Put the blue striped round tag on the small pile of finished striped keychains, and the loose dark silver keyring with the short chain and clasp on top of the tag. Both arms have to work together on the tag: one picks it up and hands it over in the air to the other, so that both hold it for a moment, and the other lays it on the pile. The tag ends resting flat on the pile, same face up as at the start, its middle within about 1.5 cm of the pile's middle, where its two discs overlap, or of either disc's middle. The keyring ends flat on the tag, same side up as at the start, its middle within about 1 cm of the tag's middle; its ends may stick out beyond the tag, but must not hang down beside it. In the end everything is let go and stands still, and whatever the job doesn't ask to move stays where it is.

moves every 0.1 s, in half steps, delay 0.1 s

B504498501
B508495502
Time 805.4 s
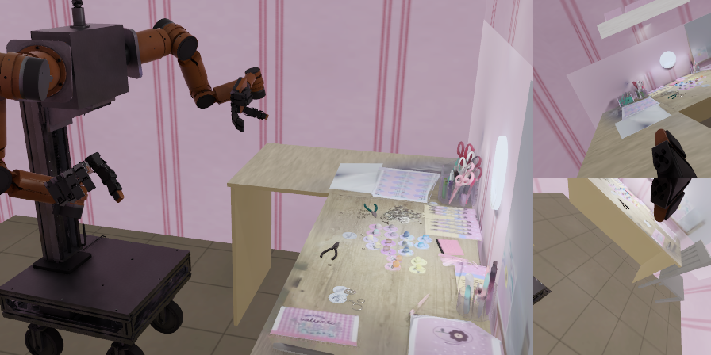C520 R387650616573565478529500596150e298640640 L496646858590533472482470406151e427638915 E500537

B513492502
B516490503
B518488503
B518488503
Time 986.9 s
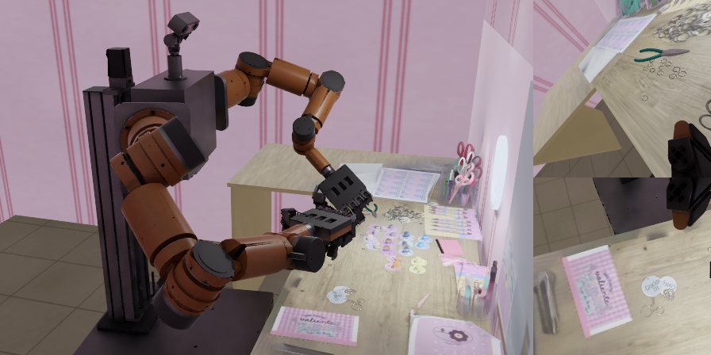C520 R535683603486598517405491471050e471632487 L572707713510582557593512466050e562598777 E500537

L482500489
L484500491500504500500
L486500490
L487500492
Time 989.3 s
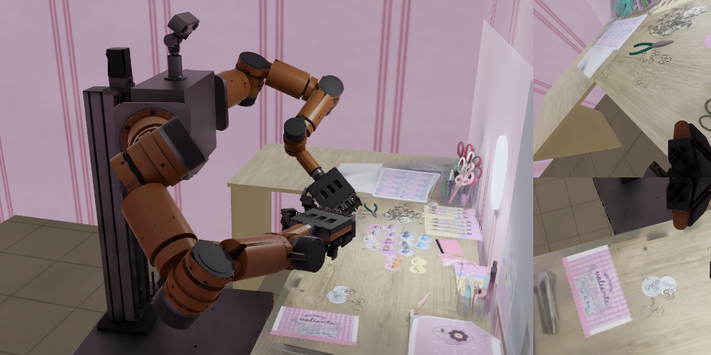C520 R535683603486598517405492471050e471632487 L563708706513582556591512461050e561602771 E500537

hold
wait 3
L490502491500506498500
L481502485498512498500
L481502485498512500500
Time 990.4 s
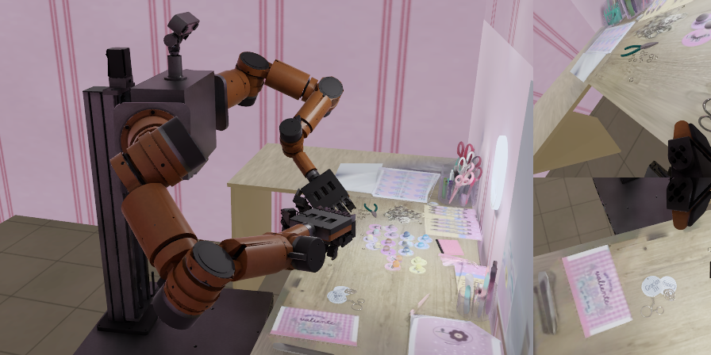C520 R535683603486598517405492471050e471632487 L557708701521582553586511450050e560602769 E500537

L481500483500512500500
L481500483500512500500
L483498485500512500500
L484498487500512500500
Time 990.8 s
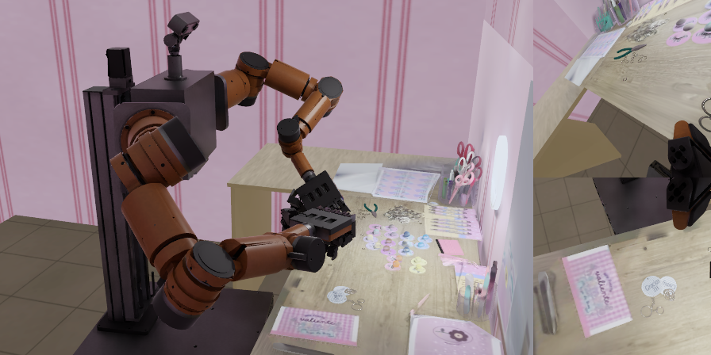C520 R535683603486598517405492471050e471632487 L553708697526582551581511442050e559602768 E500537

L488500488500510500500
L488500490500506500500
L487500492500506500500
L487500494500506500500
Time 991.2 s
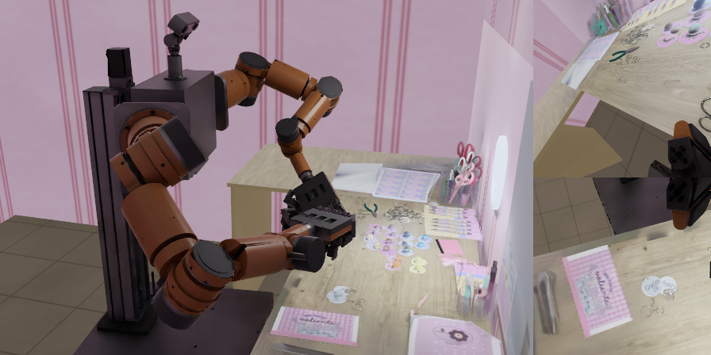C520 R535683603486598517405492471050e471632487 L551708695529582549577511437050e559602767 E500537

L489500494500506500500
L489500494
L489500496500504500500
L491500495
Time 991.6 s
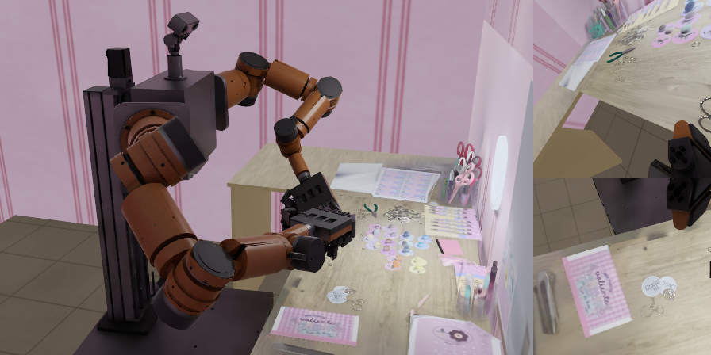C520 R535683603486598517405492471050e471632487 L548708693531582548574511434050e559602766 E500537

L491500495500504500500
L491500497
L494500499
L494500499
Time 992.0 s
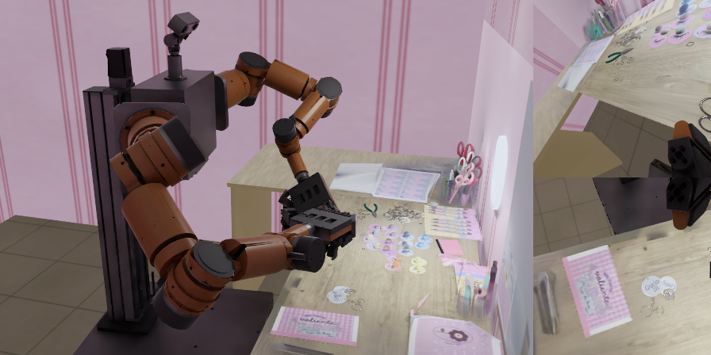C520 R535683603486598517405492471050e471632487 L547708693532582547573511432050e558602765 E500537

L494500499500502500500
L494500499
L494500499
L494500499500502500500
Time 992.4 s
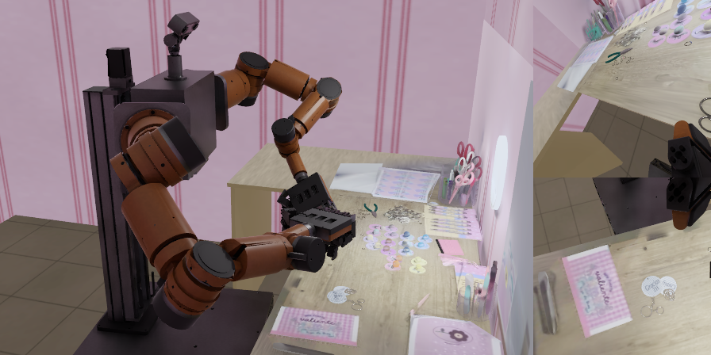C520 R535683603486598517405492471050e471632487 L546708692533582547572510432050e558602765 E500537

L494500499
L494500501
L494500501
L496500499502502502500
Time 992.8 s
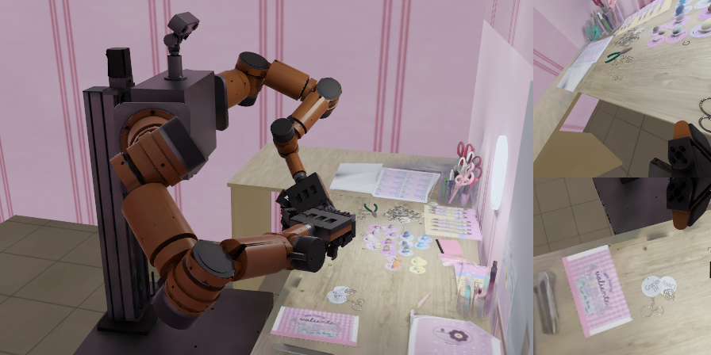C520 R535683603486598517405492471050e471632487 L544708692533582547572510431050e558602764 E500537

L496500499
L496500499
L494500499
L496500499
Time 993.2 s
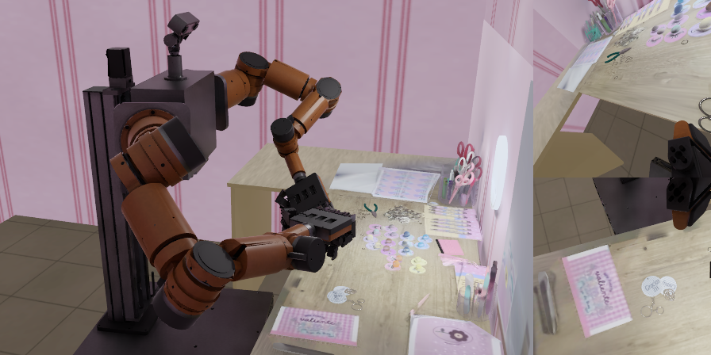C520 R535683603486598517405492471050e471632487 L544708692533582547571511431050e558602764 E500537

hold
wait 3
L492500503
L487500504
L485500505
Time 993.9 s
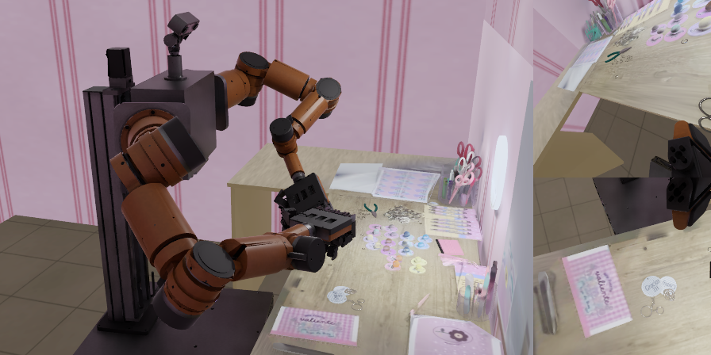C520 R535683603486598517405492471050e471632487 L542708692533582547571511431050e558602763 E500537

L485500505
L485502505
L483502505
L489500504
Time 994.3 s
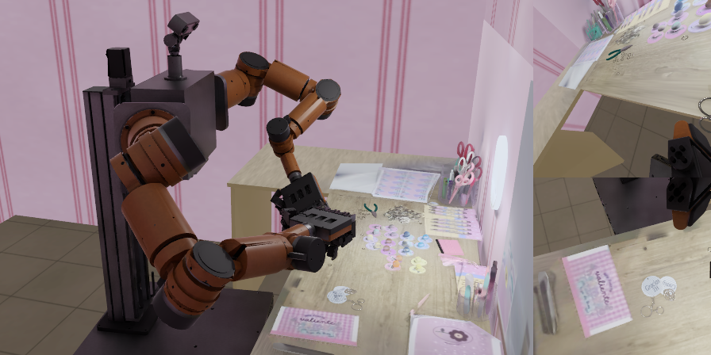C520 R535683603486598517405492471050e471632487 L539708693533582547571511431050e557603763 E500537

L496500501
L500486500498502498500
L498474500
L492478499490504488500
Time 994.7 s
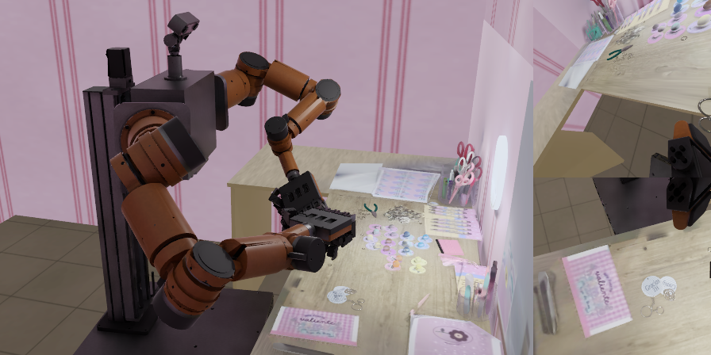C520 R535683603486598517405492471050e471632487 L538706693534582546570511430051e557604763 E500537

L486484498480508475500
L476496502480510475500e486574500
L476500500480508475500
L478500500480508475494
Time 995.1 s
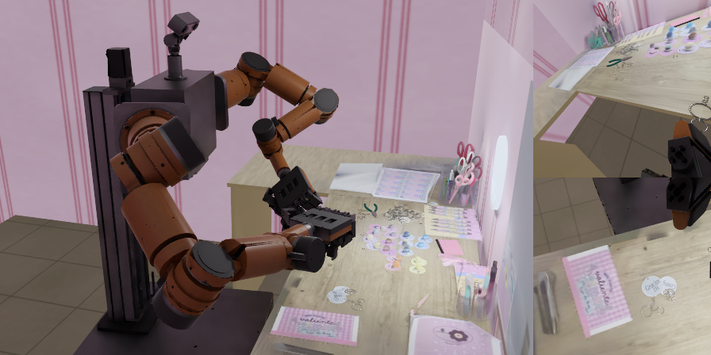C520 R535683603486598517405492471050e471632487 L536703692551580532567488426051e555613762 E500537

L476500500480510475494
L478500500480508475500e463552472
L480502501480508475500e458548469
L482502499479510473500
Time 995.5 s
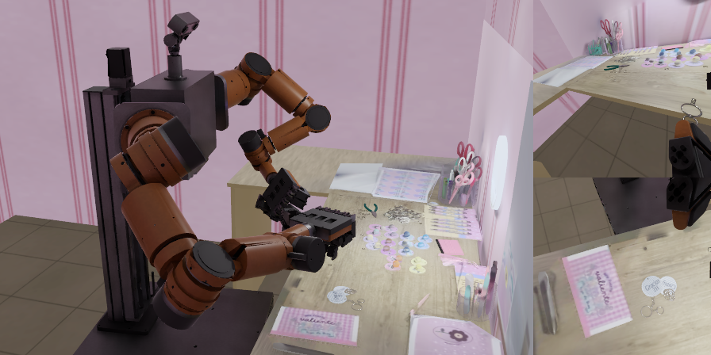C520 R535683603486598517405492471050e471632487 L533702692567572516557463427045e548627759 E500537

L484504499479510473500
L486506500480508475491
L488508500480508475491
L490512500479510473500
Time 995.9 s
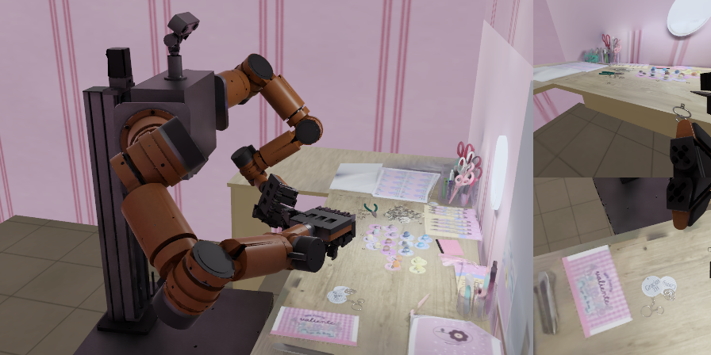C520 R535683603486598517405492471050e471632487 L530702692582558501543441431035e540639758 E500537

L492512499479508473500
L494514501480508475500
L496514501480508477500
L496510501487504484500
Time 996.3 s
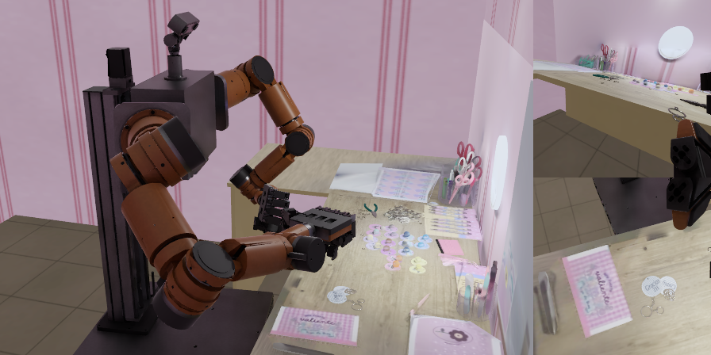C520 R535683603486598517405492471050e471632487 L529705691591540487525424440035e531650761 E500537

L496508501492504487500
L500508500489504486500
L500510502487504486500
L498508502490504490500
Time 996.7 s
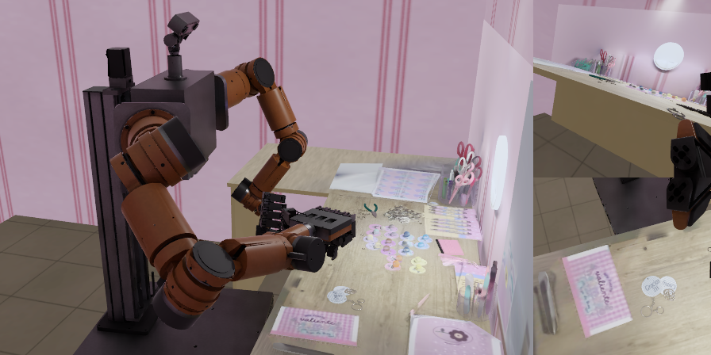C520 R535683603486598517405492471050e471632487 L529706691594528481514417447035e525657763 E500537

L498506500492504489500
L500506500492502489500
L498508502492502491500
L498506500495502493500
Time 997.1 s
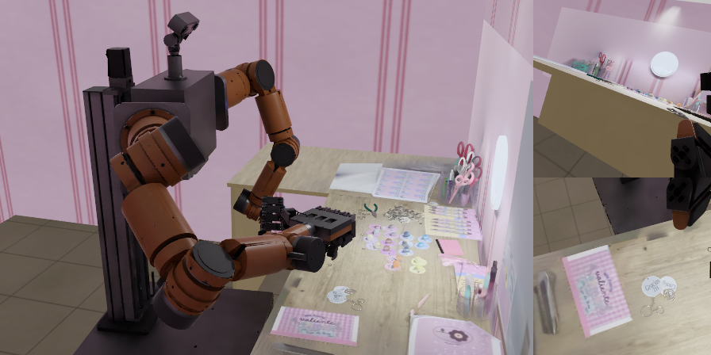C520 R535683603486598517405492471050e471632487 L529708691596519478506412452035e518662766 E500537

L500504500495502493500e477520518
L500504500492502491500e471522519
L501506504497500494500
L498506502497502494500
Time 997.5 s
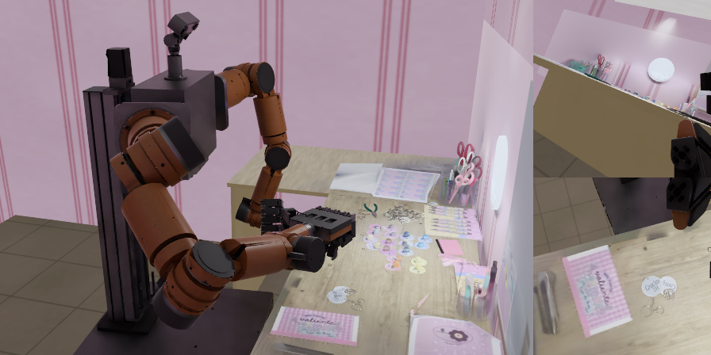C520 R535683603486598517405492471050e471632487 L529709691596512475500410456035e512667769 E500537

L500504500495504493500
L498504502495502493500
L500504500493500493500
L500506502492500491500e482530499
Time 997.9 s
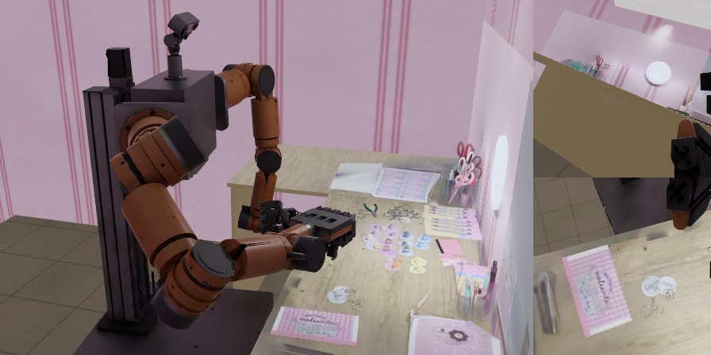C520 R535683604486598517405491471050e471633487 L529709691596506473495409460035e504671770 E500537

L500510500495502493500
L503512506495500493500e488526498
L500506500497502496500e495516497
L500506500
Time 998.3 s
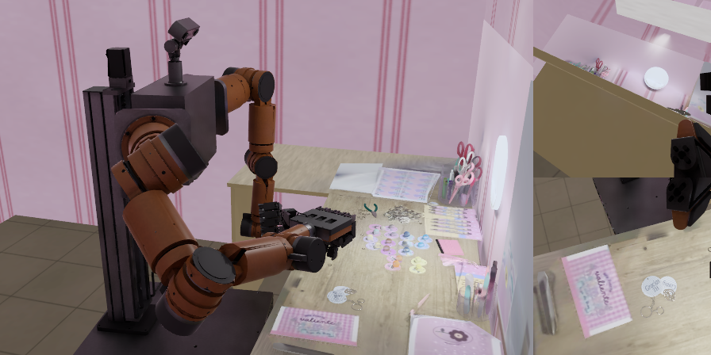C520 R535684604486598517405492471050e472635486 L530710692596500472489407464035e499676770 E500537

R500494500
R500492500 Le492498499
R500494500 Le484500499
hold
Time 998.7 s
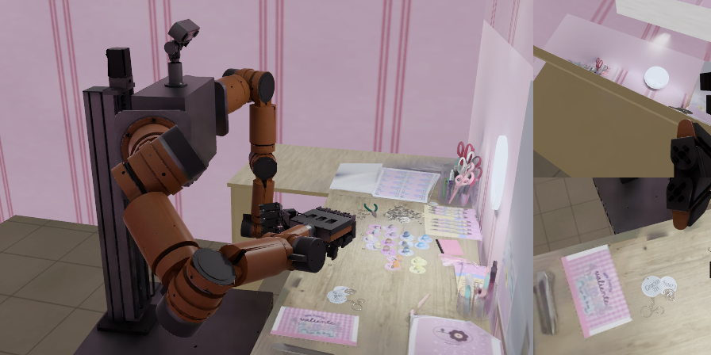C520 R535684604486598517405492471050e472636486 L530710691596500472489407464035e500676769 E500537

hold
hold
hold
hold
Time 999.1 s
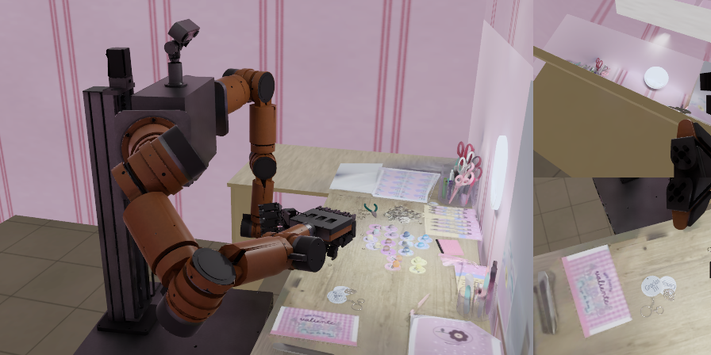C520 R535683604486598517405492471050e472636486 L529711692596500472489408463035e499676769 E500537

hold
L506500497
L512500496
L513500496
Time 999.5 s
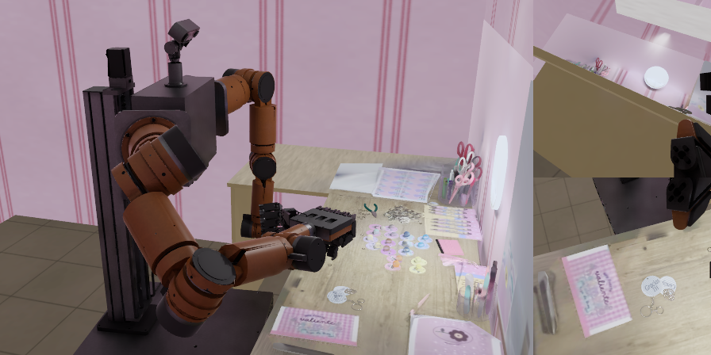C520 R535683604486598517405492471050e472636486 L530710691596500472489408463035e499676769 E500537

L512500498
L510500498
L510500496e519502505
L510500496e521502507
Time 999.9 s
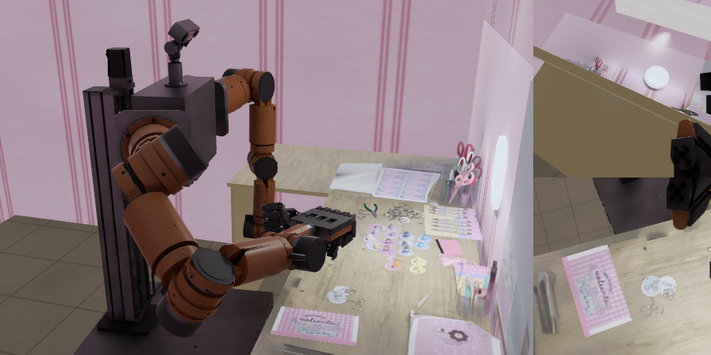C520 R535683604486598517405492471050e472636486 L532710690596500472489408463035e500676769 E500537

L510500498
L508502499
L506502499
L506502499e512504508
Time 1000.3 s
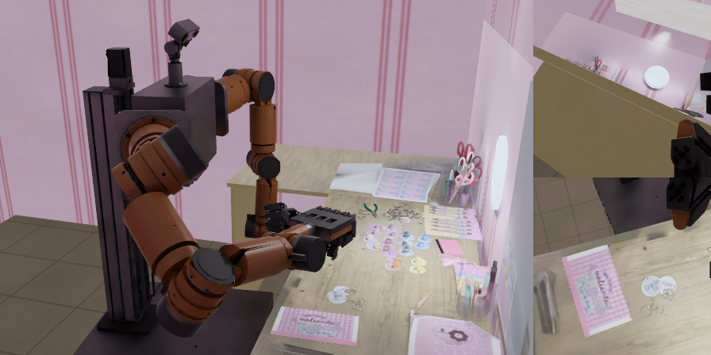C520 R535683604486598517405492471050e472636486 L534710690596500472489408463035e502676769 E500537

L506502499498498498500e513502508
L508500499
L508502499
L504500499
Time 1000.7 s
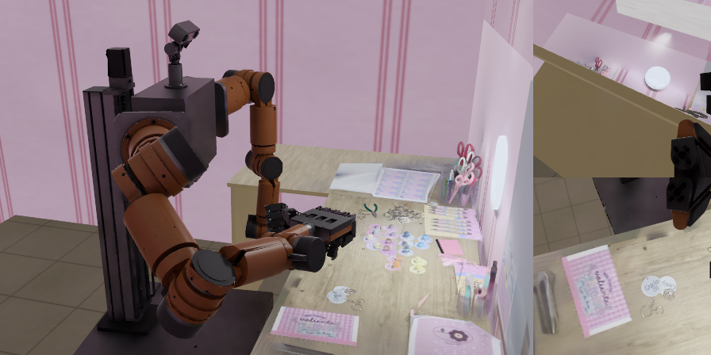C520 R535684604486598517405492471050e472636486 L535710690596499472489407464035e504677770 E500537

L502500500
L502498500
L504496499
L504496499e516492511
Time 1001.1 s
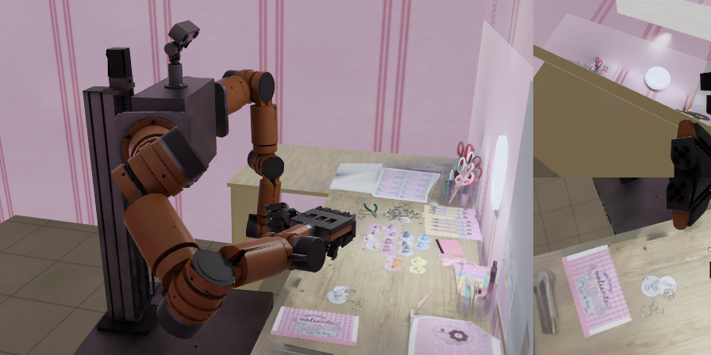C520 R535684604486598517405491471050e472636486 L536709690596499473489407464035e506676770 E500537

L502498500502500500495e503496506
L500500498502500500495
L497500496500502500493e491502508
L502502500500500500495e489504510
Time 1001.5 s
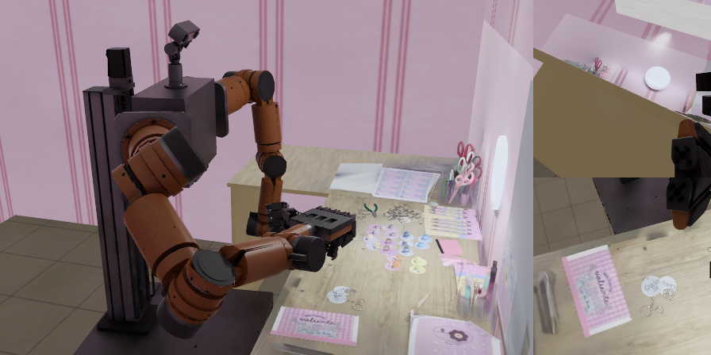C520 R535683604486598517405492471050e472636486 L536709689596499472489407464027e508675769 E500537

L502502502500500500493e489502510
L502500500500500500495e489502508
L500500500500500500494e489502508
L500500498500500500493e491502510
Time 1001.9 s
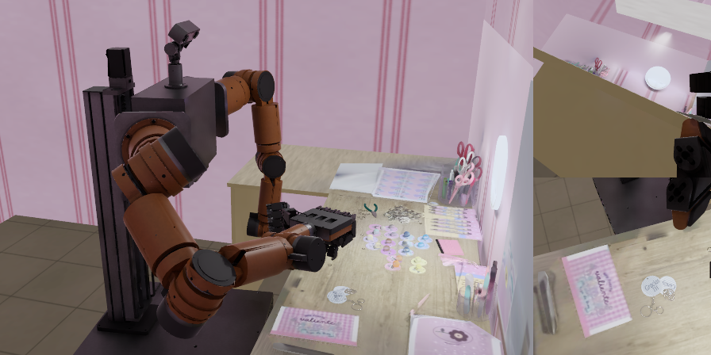C520 R535683604486598517405492471050e472636486 L536709689596499473489408464015e508675769 E500537

L502502500500500500495e491502510
L502502500500500500495e491504510
L500502500500500500496e493502509
Le493502509
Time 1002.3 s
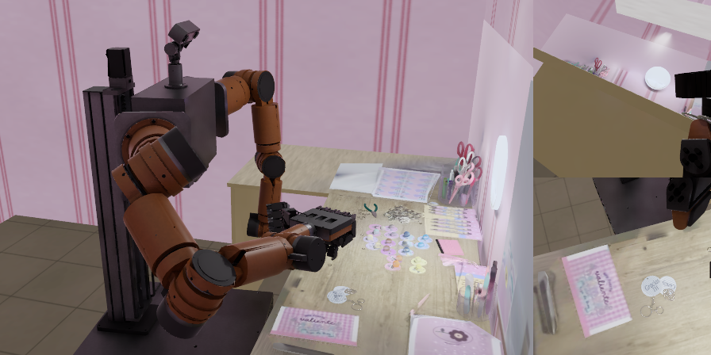C520 R535683604486598517405492471050e472636486 L537709689596499473489407464000e507675769 E500537

Le493502509
Le495502509
L500500500500500500507e495502509
Le493502509
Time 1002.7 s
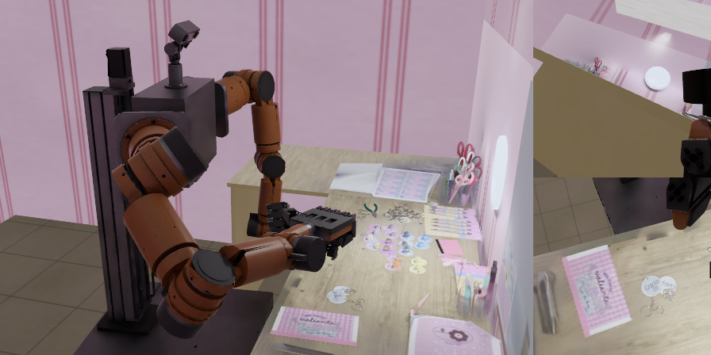C520 R535683604486598517405492471050e472636486 L537709689596499473489407464000e507675769 E500537

Le494502511
Le494502511
Le494502511
Le496502511
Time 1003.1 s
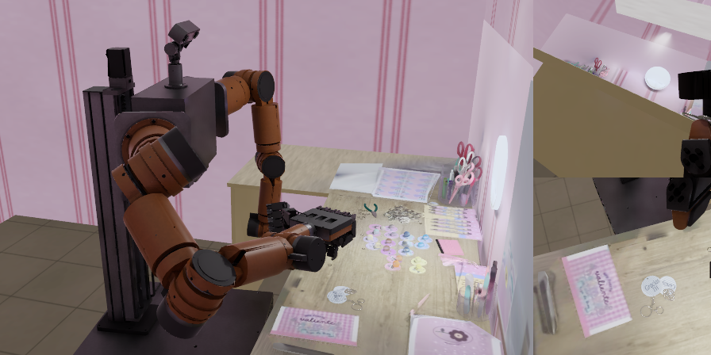C520 R535683604486598517405492471050e472636486 L537709689596499473489407464000e507675769 E500537

Le496502511
Le494502511
Le494502511
R500492510506496497500 L498488500
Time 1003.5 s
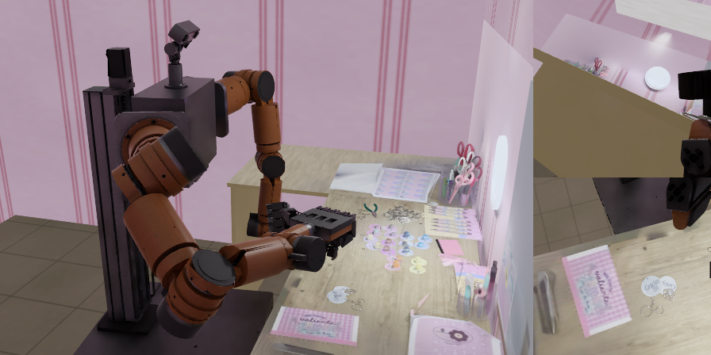C520 R535683604486598517405492471050e472636486 L537709689596499473489407464000e509674769 E500537

R499484520509494494500 L494474501
R501488516507496495500 L498470500500506502500
R498492512505496495500 L500472500500508502500
R498494512505496495500 L500472500502506500500
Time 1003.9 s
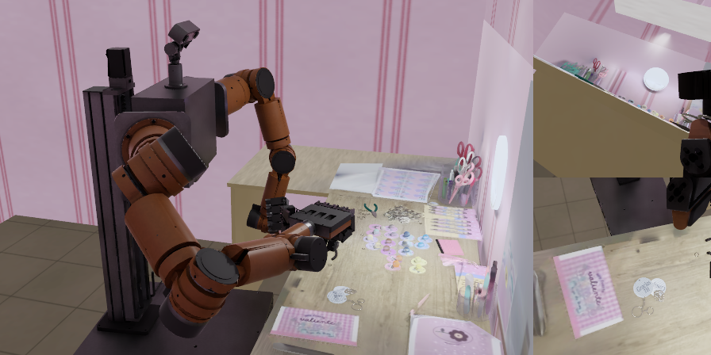C520 R535681607489597522405496468050e473636486 L536704689596500471489407464000e519669769 E500537

R500492512506498497500 L498472500502506502500
R500492512506498497500 L500472500500506502500
R499496508 L502482500
R499498506502498498500 L500482500500506500500e528486511
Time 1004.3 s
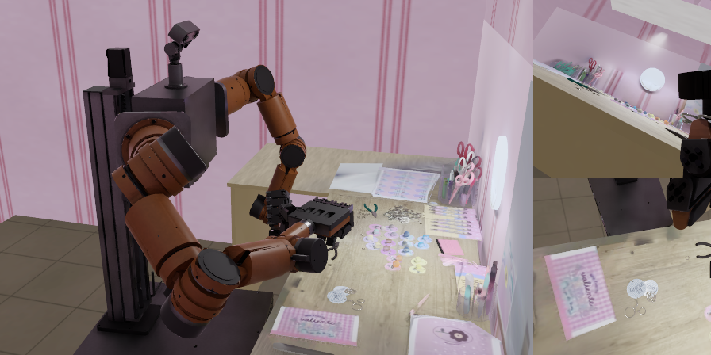C520 R535679609491596526406500466050e474637487 L535698690594501467488408464000e528663768 E500537

R499494508504496497500 L498476502500508500500e537478514
R501494508504496497500 L502472502500506500500
R501496508504498497500 L500472500502506502500
R500494510504498497500 L500472500502506502500
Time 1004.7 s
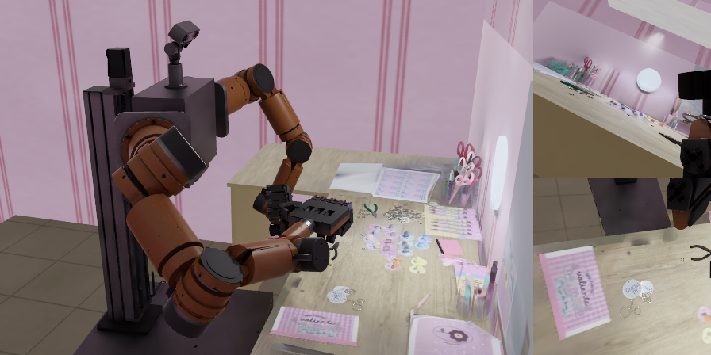C520 R535677611492596528407503464051e475637488 L535693690593502462487408464000e534659770 E500537

R500494510504498497500 L500472500500506500500
R499494508504498497500 L498474500500506500500
R499498506 L500482500
R501496506504498497500 L501482496500506500500e520484509
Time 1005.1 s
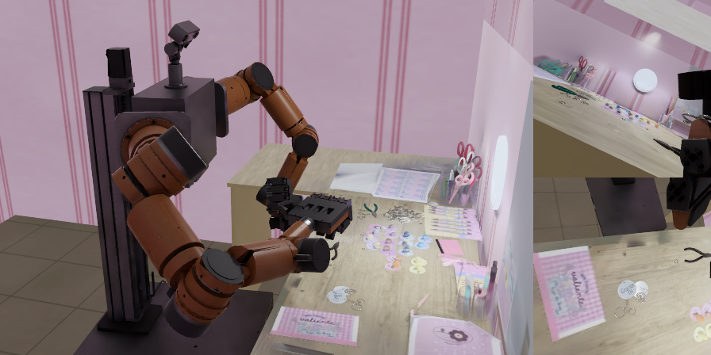C520 R535676613493595530407505463051e476637489 L534687690591503459486408464000e540653769 E500537

R499494508505498495500 L498478490502508502500e522478509
R500496510504498497500 L500476490502506502500
R500494510504498497500 L500474490500506500500
R500492510503498495500 L500474490500506500500
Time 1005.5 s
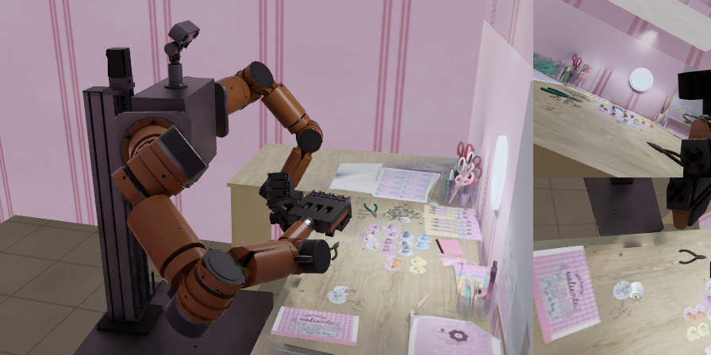C520 R535675615495594533408509462051e476638490 L534682688589504454485408464000e544648770 E500537

R500494510504496497500 L498476488500506502500
R499496508504496497500 L498478490500506500500
R501494508504498497500 L499482484500506500500
R500494510506498497500 L500486478
